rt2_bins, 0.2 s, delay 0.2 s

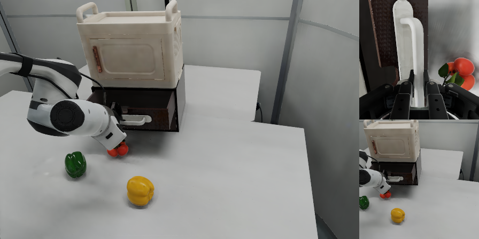R 710 -45 161, 75 26 -61, -59 -17 -79, 15. Camera 144 -566 662, 74 38 -56, 43 -90 -5

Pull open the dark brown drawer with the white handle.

0 128 128 128 127 128 128 254
